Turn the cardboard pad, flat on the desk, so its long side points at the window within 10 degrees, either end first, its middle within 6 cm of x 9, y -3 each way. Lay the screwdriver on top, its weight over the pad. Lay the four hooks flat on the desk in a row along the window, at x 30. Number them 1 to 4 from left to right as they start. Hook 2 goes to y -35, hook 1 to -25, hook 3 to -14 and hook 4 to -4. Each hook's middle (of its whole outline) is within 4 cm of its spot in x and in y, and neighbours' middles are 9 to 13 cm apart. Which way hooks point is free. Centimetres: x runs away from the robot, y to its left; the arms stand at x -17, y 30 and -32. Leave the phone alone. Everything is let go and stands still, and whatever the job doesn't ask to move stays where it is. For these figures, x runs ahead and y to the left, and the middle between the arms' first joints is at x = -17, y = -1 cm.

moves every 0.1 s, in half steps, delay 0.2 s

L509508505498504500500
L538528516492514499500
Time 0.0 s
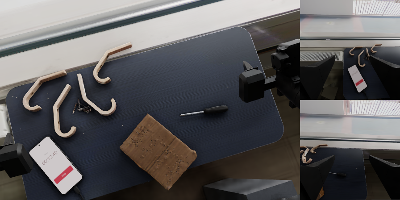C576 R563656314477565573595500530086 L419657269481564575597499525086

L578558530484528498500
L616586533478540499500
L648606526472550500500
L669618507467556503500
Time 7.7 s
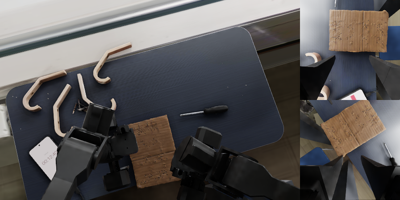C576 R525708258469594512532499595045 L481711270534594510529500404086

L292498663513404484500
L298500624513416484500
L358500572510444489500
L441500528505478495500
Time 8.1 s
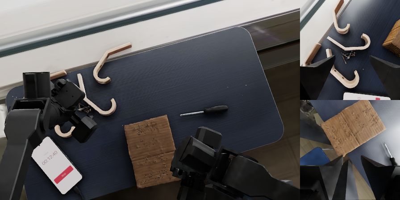C576 R525708258469594512532499595045 L441711304525588539584500445086

L491500507
hold
hold
hold
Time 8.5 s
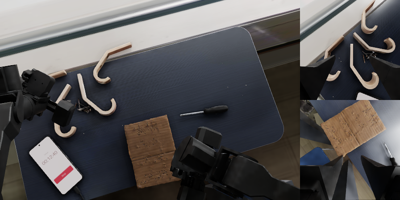C576 R525708258469594512532499595045 L434711307523587544588500453086

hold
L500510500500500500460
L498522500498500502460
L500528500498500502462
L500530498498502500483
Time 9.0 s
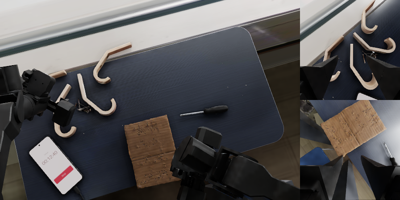C576 R525708258469594511532499595045 L434713307523587543588500453061

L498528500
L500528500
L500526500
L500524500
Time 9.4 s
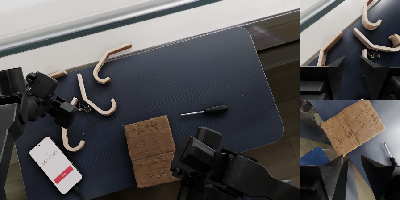C576 R525708258469594511532499595045 L434718307524587542588499453034

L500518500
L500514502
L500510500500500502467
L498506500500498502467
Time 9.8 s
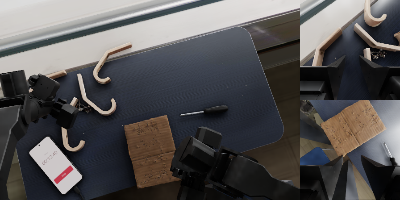C576 R525708258469594511532499595045 L434722307524587542588499453033

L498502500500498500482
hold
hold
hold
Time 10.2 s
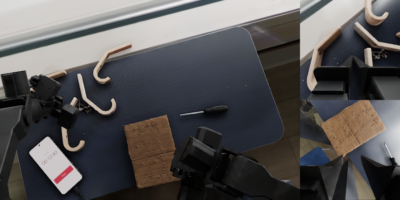C576 R525708258469594511532499595045 L434723307523588542588500453000

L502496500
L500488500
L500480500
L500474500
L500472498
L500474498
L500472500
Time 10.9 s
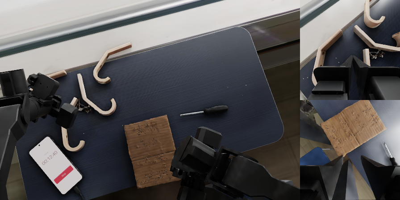C576 R525708258469594511532499595045 L434719307523588542588499453000

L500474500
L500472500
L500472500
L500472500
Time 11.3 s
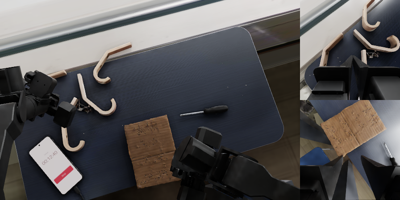C576 R525708258469594511532499595045 L434714307523588542588499453000

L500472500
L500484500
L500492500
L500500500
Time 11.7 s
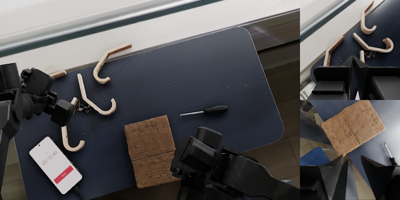C576 R525708258469594511532499595045 L434709307523588542588500453000

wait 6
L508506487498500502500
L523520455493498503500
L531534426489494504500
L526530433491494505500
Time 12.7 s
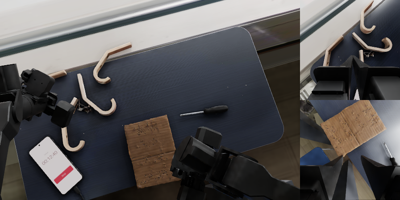C576 R525708258469594511532499595045 L435710304522588542588500453000

L513516468
L501502494
hold
hold
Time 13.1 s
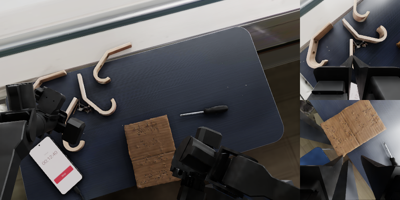C576 R525708258469594511532499595045 L439714294519591538590500456000

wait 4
L500506500500500500533
L500514500500500500533
L500520500498500500526
L500520498
L500522500
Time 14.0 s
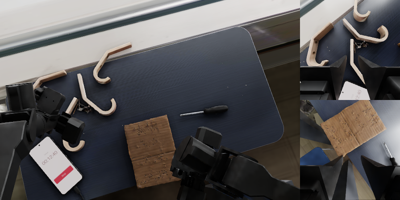C576 R525708258469594511532499595045 L439715295519590538590500456032

L500522500
L500524500
L502522500
L500520500
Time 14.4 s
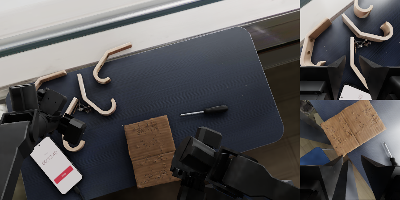C576 R525708258469594511532499595045 L439720295519591538590499456033

L500516498
L500512498500500500467
L500508498500500500467
L500504498500500500481
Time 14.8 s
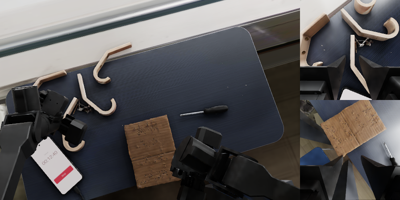C576 R525708258469594511532499595045 L439723295519591538590499456026

L500502498500500500493
L500504500500500500493
L500504498498500498493
L500496498
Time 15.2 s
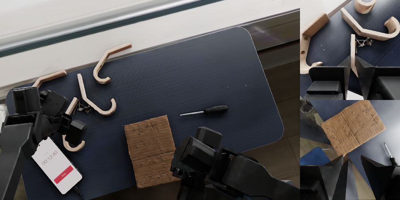C576 R525708258469594511532499595045 L439723295519590538590500456007

L500490500
L500482500
L500474502
L500470502
L500470502
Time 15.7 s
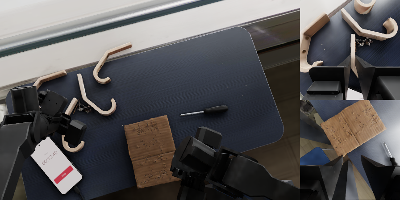C576 R525708258469594511532499595045 L439721294520591537590499456007

L502470502
L502472500
L500472500
L498472502
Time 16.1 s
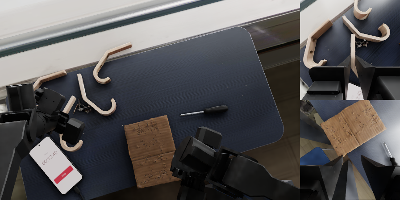C576 R525708258469594511532499595045 L439715294520591537590499456007

L500472502
L500472500
L502472502
L500470502
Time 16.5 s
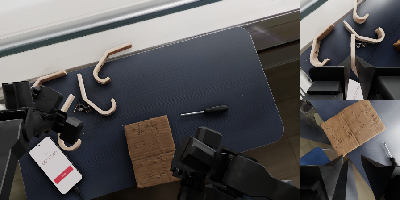C576 R525708258469594511532499595045 L439711294520591537590499456007

L500482502
L500492500
hold
hold
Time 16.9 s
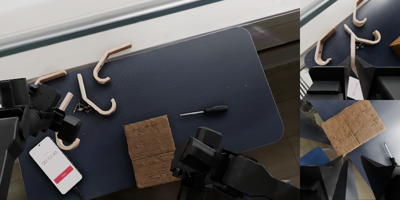C576 R525708258469594511532499595045 L439707294520591537590499456007

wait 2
L505498507502498500493
L519496521500494500493
L540494540496490499493
L560494556496484501493
L580494562496480501493
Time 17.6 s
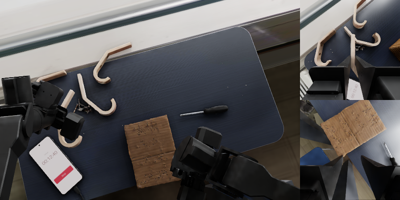C576 R525708258469594511532499595045 L443706298518591537591499459007

L599496567498478500493
L612498563500476498493
L619500554502476498493
L621502542502478498493
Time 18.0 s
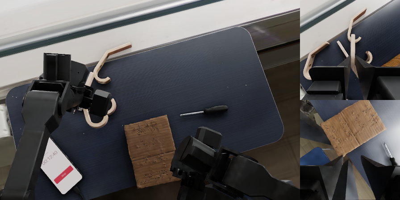C576 R525708258469594511532499595045 L462706311512592538596499473007

L615504529504478499493
L598504521505480497493
L575504511505486497493
L546502505502492498493
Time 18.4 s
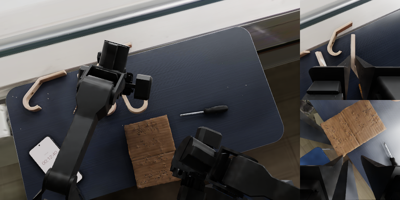C576 R525708258469594511532499595045 L485707318506591541599499487007

L516502502
hold
hold
hold
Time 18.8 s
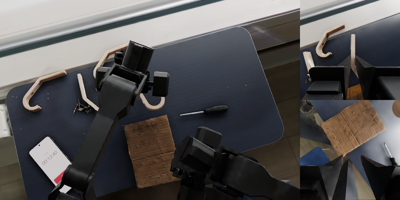C576 R525708258469594511532499595045 L491708318505590542600499491007

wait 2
R500500502
R504502515503496496500
R510502530503492492500
R516504545504486488500
R522506556504484484500
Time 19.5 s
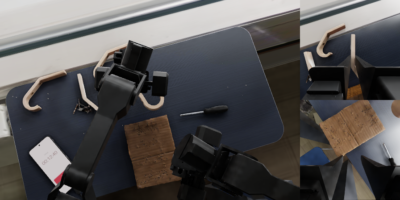C576 R525708260470595512530498595045 L490708318505590542600499491007

R527508565505482482500
R534512572503480482500
R539512575500478484500
R548514574498476484500
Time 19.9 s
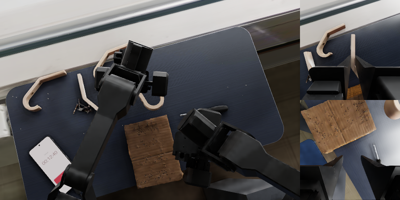C576 R531710273480597511516493598045 L490708318505590542600499491007

R550514570496476485500
R553516565494476485500
R552514558494478489500
R549514550495480491500
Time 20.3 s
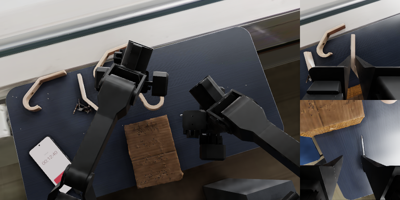C576 R540712286487599506501494600045 L490708318505590542600499491007

R542512541495484493500
R532510529495488495500
R522506517498494498500
R509502505
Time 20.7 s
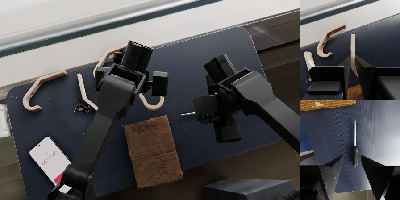C576 R549715296493600500488500599045 L490708318505590542600499491007

R502500500
hold
hold
hold
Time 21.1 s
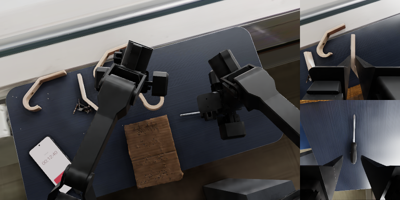C576 R550716296493600499486500599045 L490708318505590542600499491007

R499510506 L502510500
R496520514498498500500 L500522502
R498526512 L500528500
R499526506 L500526502
R500524502 L500526500
R502522500 L500526500
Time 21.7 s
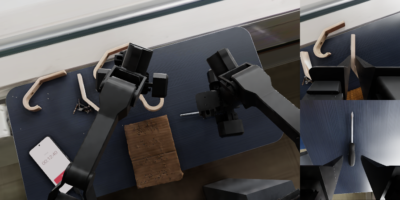C576 R550719298493600499486500599045 L490712318505590542600499491007

R498518500 L500526500
R500516500 L500524500
R500512500498500500460 L500526500
R498506500498500500460 L500526500
